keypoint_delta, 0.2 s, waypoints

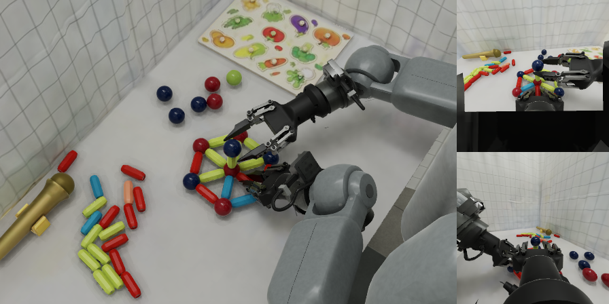R 14 940 582, -86 18 -49, -50 -5 86, 52. L 34 1020 557, -55 68 48, 66 1 75, 19. Camera 1041, 0 85 52, 100 0 0

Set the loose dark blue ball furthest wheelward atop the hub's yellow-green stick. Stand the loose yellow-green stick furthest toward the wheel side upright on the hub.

R529496518502501496498500504 L500500500507500508492500492
